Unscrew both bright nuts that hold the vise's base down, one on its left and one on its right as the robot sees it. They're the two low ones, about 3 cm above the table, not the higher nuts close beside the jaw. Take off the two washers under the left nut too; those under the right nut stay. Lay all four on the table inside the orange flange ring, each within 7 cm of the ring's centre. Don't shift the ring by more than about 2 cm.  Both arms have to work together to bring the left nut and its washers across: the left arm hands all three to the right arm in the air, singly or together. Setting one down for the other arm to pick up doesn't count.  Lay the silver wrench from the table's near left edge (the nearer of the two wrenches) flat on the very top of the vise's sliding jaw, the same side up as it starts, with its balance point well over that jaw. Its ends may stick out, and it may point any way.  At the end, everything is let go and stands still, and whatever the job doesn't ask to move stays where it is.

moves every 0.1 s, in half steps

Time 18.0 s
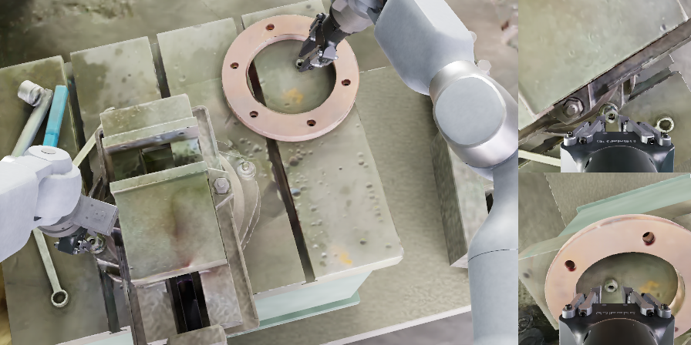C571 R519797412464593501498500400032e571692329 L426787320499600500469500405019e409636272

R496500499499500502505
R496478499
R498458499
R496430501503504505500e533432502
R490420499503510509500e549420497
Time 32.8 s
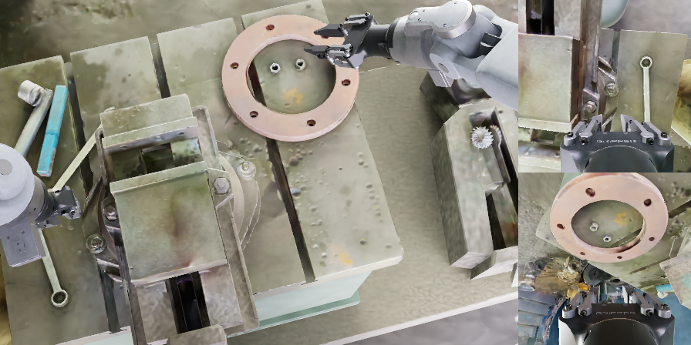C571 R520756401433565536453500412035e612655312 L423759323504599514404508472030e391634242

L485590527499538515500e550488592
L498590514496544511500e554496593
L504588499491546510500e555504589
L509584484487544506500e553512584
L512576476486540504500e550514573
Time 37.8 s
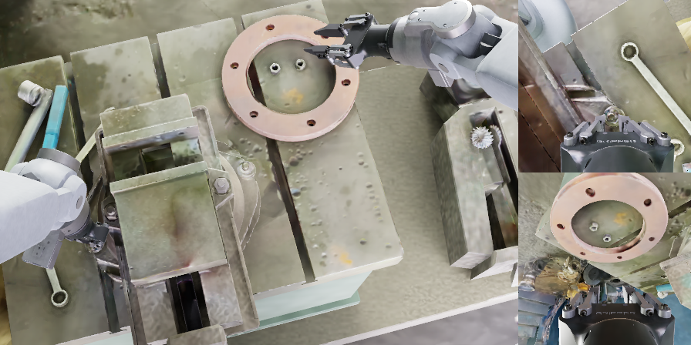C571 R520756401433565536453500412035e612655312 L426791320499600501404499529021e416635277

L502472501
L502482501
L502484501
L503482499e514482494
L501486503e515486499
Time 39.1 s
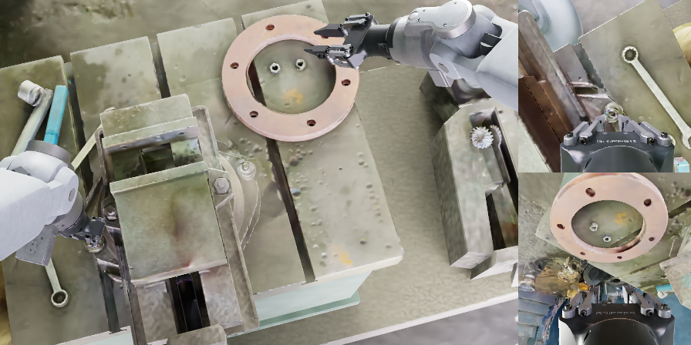C571 R520756401433565536453500412035e612655312 L426783320501600501403501522021e419628272

L489444490503468499500e510456463
L492432487503462499500e513446452
L496424480501458496500e516444444
L501420477502454492500e516442438
L508422475501454490500e517446434
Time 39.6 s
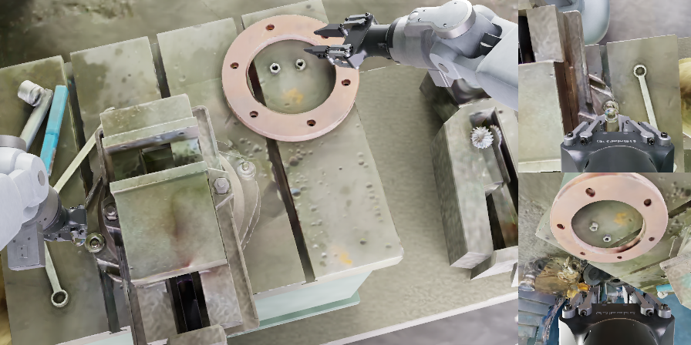C571 R520756401433565536453500412035e612655312 L426764316506600504402506483021e422615259

L512426475502458488500e517452434
L515432480502462488500e516458438
L517444480502468488500e513468445
L515458486501476490500e512476458
L508476488500486494500e508486475
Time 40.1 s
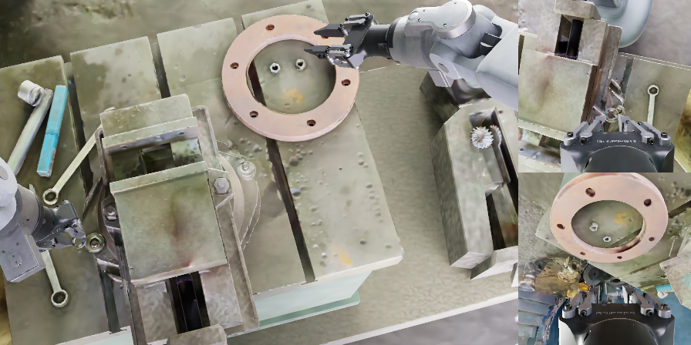C571 R520756401433565536453500412035e612655312 L430749312515599509412517455021e426606246

L502492494e503494490
hold
hold
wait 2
R482502490500496500500e494502504
R430502463499482497500e478506516
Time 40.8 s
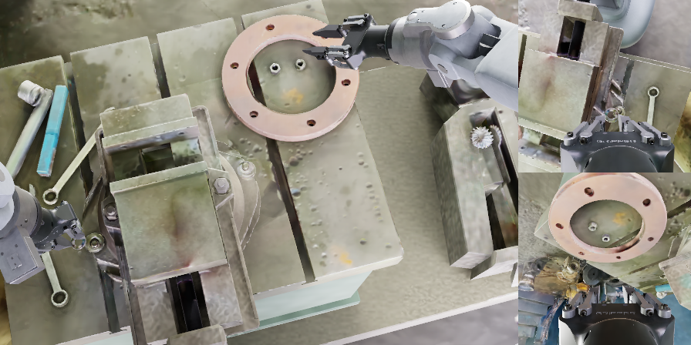C571 R518757399432565534455500411035e610656313 L430749311515598509413517454021e426606245

R360500421497464497500e456512532
R302494377496448499500e433520544
R277494337496438499500e419530549
R271490304497432501500e408540550
R281480282496432505500e403548546
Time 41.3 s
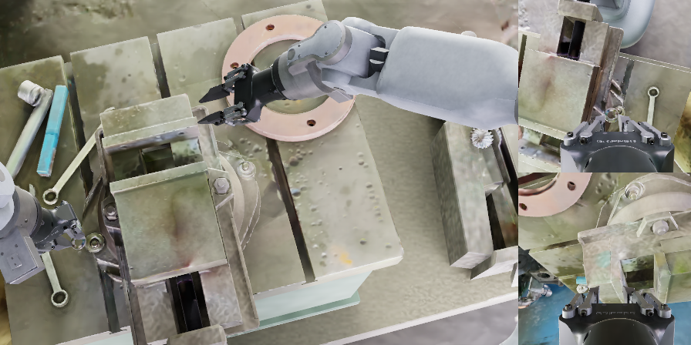C571 R468755361426567496504499400035e593662323 L430749311515598509413517454021e426606245

R306470275498436508500e403554540
R336460285499442508500e410556532
R374456312499452510500e422552521
R410458355497464510500e439540514
R450472414498478506500e462526507
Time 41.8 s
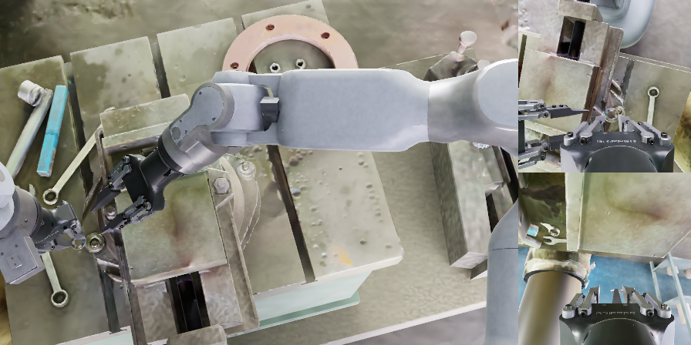C571 R435747316431563464546500411035e575673329 L430749311515598509413517454021e426606245

R478486465499492504500e484512503
R494496494
hold
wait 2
R490506492
R485512489
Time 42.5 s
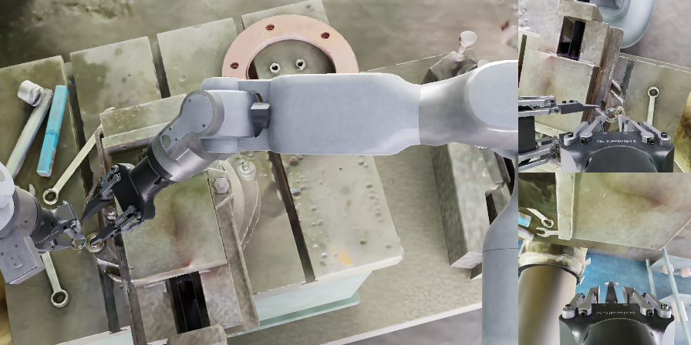C571 R433746313431562463547500412035e572675330 L430749311515598509413517454021e426606245

R483514486
R489510494
R490508497
R492508499
R491508495
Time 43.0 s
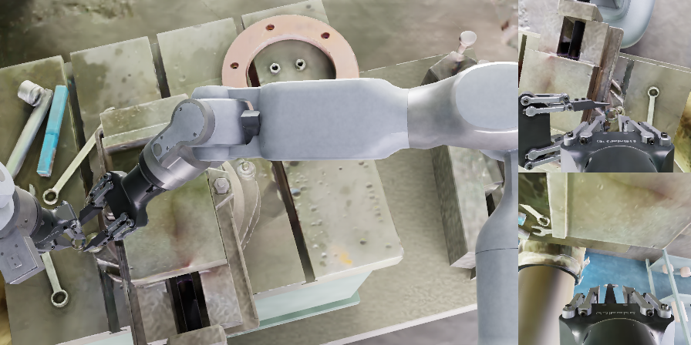C571 R430748311431562462548500412035e570676330 L430749311515598509413517454021e426606245

R492510498
R493510496e487492500
R492508498e487490500
R496504501503500499494
R497500503503500499494
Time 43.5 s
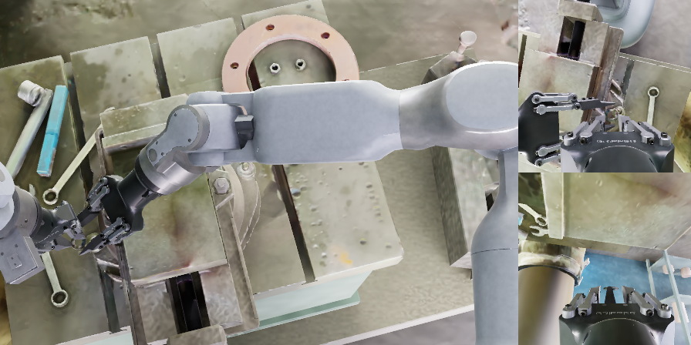C571 R429750310431562463548500412033e567676330 L430749311515598509413517454021e426606245

R499500502500500500488
R500500500500500500488
R499502502500500500488
R499502502500500500488
R499500502500500500488
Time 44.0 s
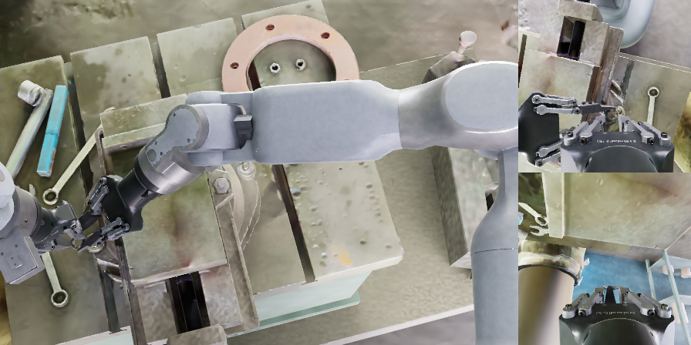C571 R428750310431562462548500412021e567676330 L430749311515598509413517454021e426606245

R499500502500500500494
R499500502500500500494 L500500500500500500523
R499500502500500500494 L500500500500500500523
R500500500500500500504 L500500500500500500517
L500498500500500500505e475508488
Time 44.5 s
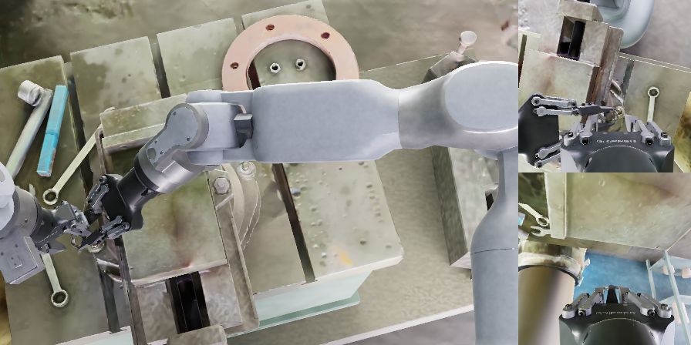C571 R428750311431562463548500412021e567676330 L430749311515599508413517454042e426606244

L498486499e472504476
L499474502
L495470503
L493470502
L491478503e485500476
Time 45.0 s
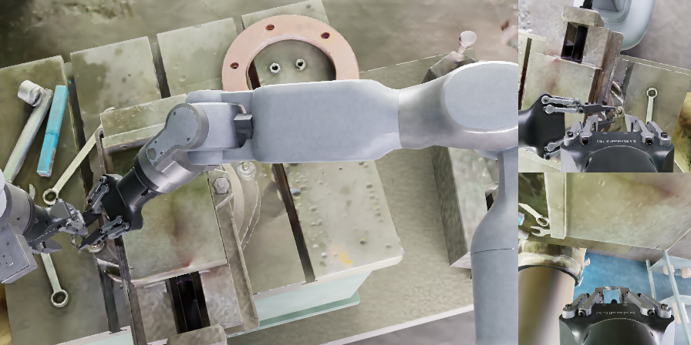C571 R428750311431562463548500412021e567676330 L429743310515598508413517454043e424605239

L492490504e482504486
L499496504
L499498504
hold
hold
hold
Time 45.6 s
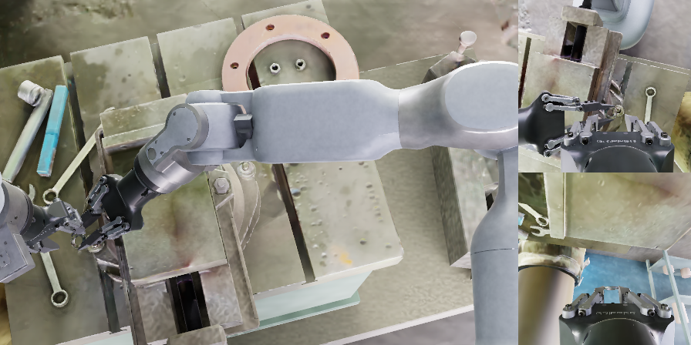C571 R428750311431562462548500412021e567675330 L429743310515598508413517454043e422605238

hold
hold
hold
R513504525501506498500e513494500
R551516596502522494500e546478496
R607524688505544491500e588458488
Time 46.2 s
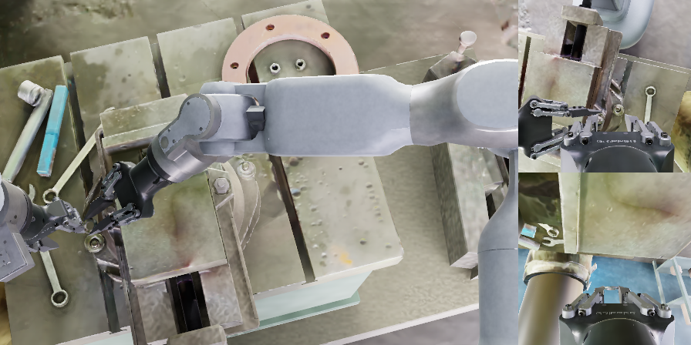C571 R435752322429564470538499408021e573673329 L429743311515599508413517454043e422605238

R668524760505564491500e624444475
R619512671504542495500e582464480
R651506675504546495500e590466470
R717496713503564499500e617458450
R676498671503550497500e593472459
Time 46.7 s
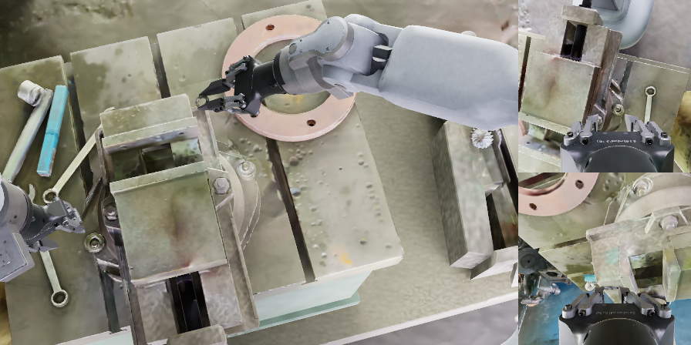C571 R478754375426567508490501401022e599663321 L429743311515599509413517454043e422605238

R676494633502548501500e582478455
R707486634501556504500e592478442
R738496636501560503500e599486435
R645496572501536504500e558494458
R557496525499512502500e522498484
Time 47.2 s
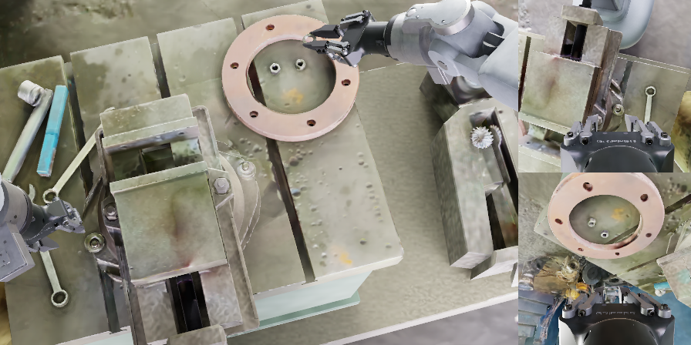C571 R519753400433565535454500411022e617659310 L429743311515599509413517454043e422605238

R513496506
R503496503
R501498503
hold
R501498503
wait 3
R501520503500504500500
R502542501500506500500
R499558496499504502500
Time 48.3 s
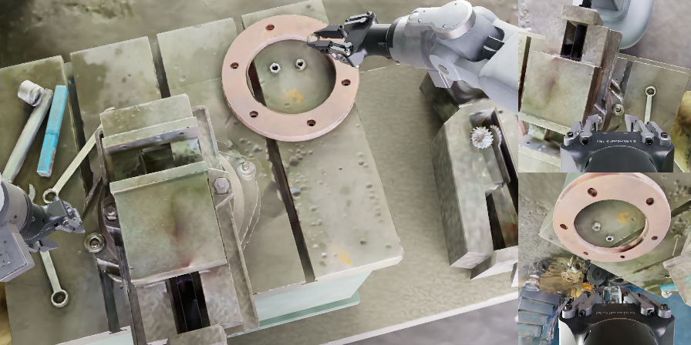C571 R520757401433564538451501413022e617661310 L429743311515599509413517454043e422605238

R496560492499504502500
R499560496498506499500
R497558495498506499500
R497556497500506500500
R499558496
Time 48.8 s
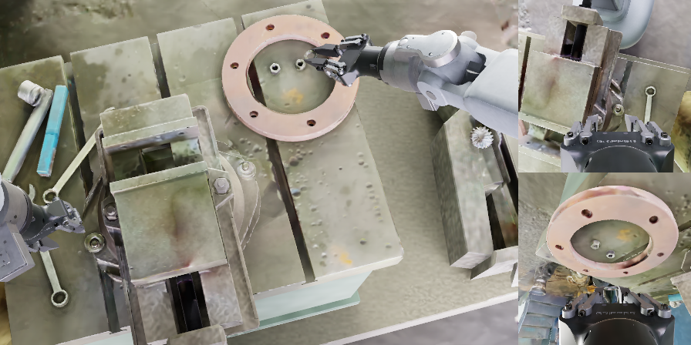C571 R520771401435564542446500416022e615668314 L429743311515599509413517454043e422605238

R499558496500504500500
R501558498500506500500
R497558495497506501500
R497556497499506502500
R497556497
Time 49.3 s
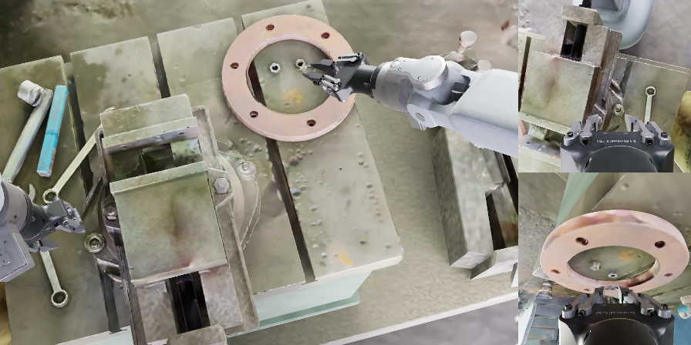C571 R521785401437563545442500419022e611675317 L429743311515599509413517454043e422605238

R497558495498502499500
R498554499
R498550499
R500540500
R499530497e477506513
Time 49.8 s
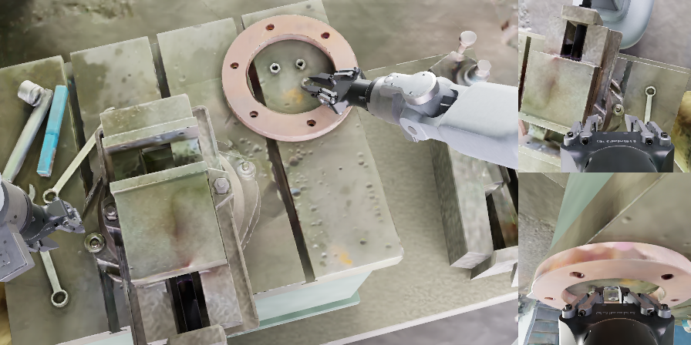C571 R521796401437563546441500419022e607682320 L429743311515599509413517454043e422605238

R496514499500500500527e477496512
R499508497501500498527
R500502500500500500519
R499502497500500500505
R499480497
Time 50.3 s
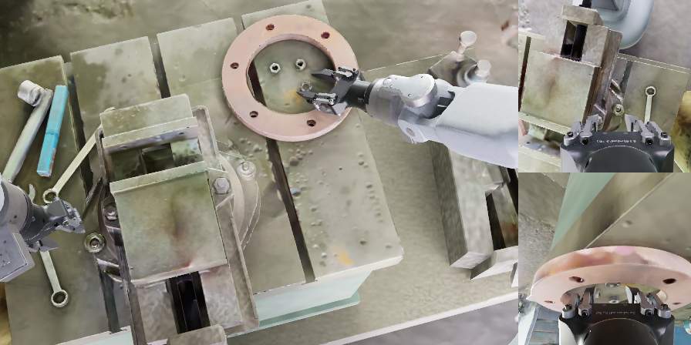C571 R521797401438564546441500419047e605680320 L429743311515599509413517454043e422605238

R499458497e503462497
R494430500500498500500e509446492
R489418496500494500500
R473406491500492500500
R468404490500490500500
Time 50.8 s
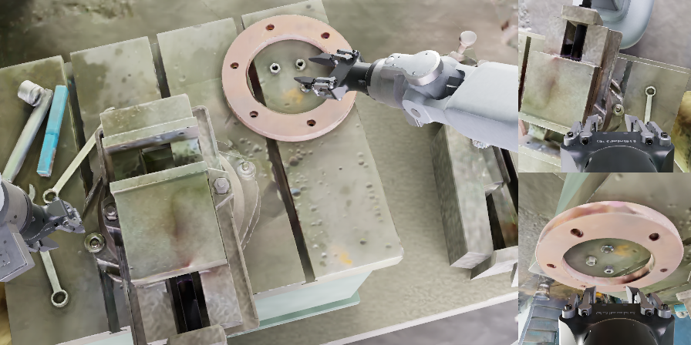C571 R517778400436564543444500417047e608668318 L429743311515599509413517454043e422605238

R459400489500486500500
R463400490500488500500
R465410493500490500500
R469422492500490500500
R482458496500494500500
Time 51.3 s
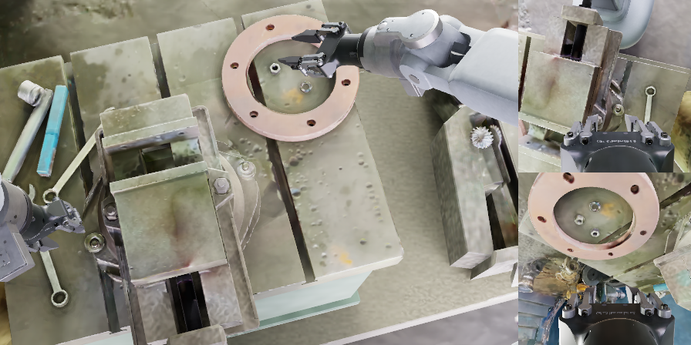C571 R509757398433565536452500412047e609657314 L429743311515599509413517454043e422605238

R490484499
R499502497
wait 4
L496504501501502503500e501500503
L487514508502506507500e503502516
L474530515501514511500e506508533
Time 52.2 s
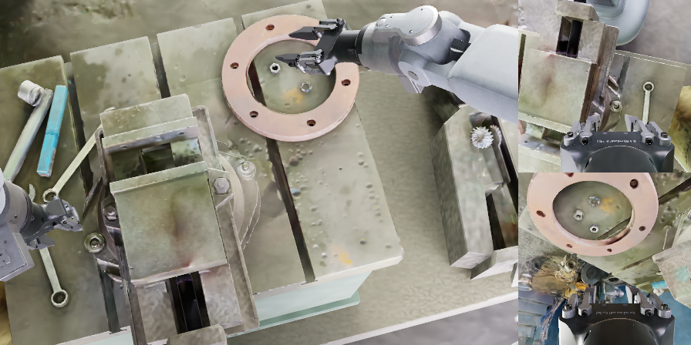C571 R509756398433565536453500412047e609656314 L427744312512599509411515457043e422606240

L465544524501520515500e509514551
L460554533505526518500e511518563
L464562534502534520500e515524572
L472570533500542519500e516532579
L485576533499548515500e516538581
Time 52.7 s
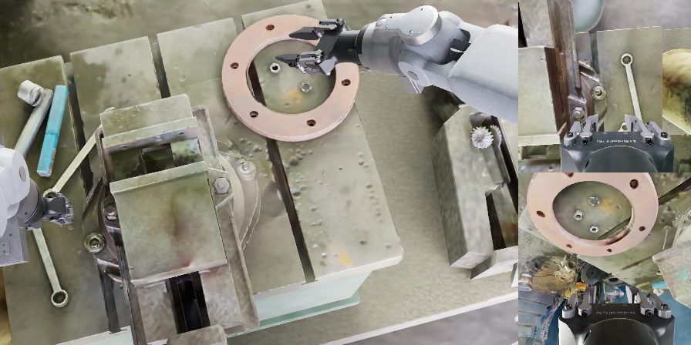C571 R509756398433565536453500412047e609656314 L418760321498599511401500488043e425612257

L496582524496550511500e518544580
L508584515495552509500e519548578
L522584505492554504500e519550571
L528580492489552501500e517550564
L528572486488546498500e516548556
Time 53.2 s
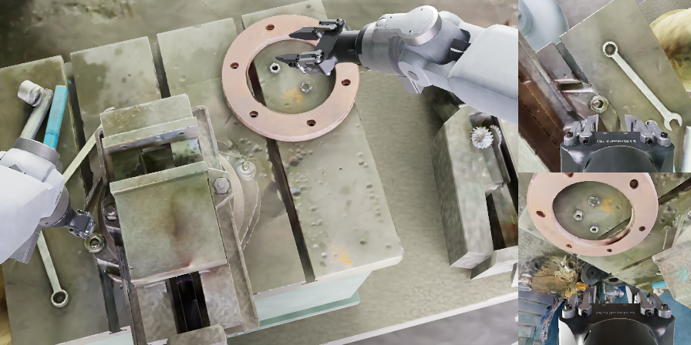C571 R509756398433565536453500412047e609656314 L422781323498600506407496536043e429624275

L527560481489538496500e513542544
L521546481490530497500e510532533
L513528487494518498500e506520519
L506510494498506499500e504508508
L503502499
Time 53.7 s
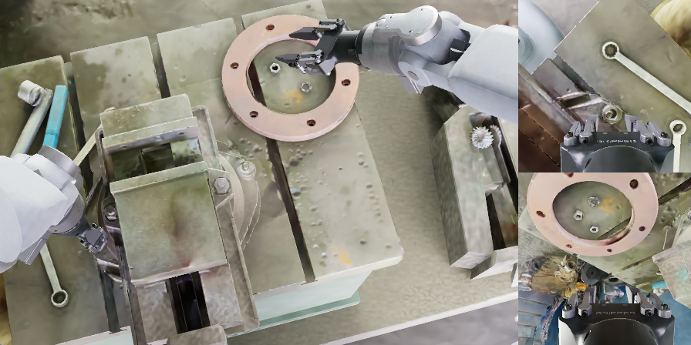C571 R509756398433565536453500412047e609656314 L425788320500600501415500552043e430630281

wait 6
L499510502
L500518506
L500520506e455522496
L499518504e444522490
L501514503
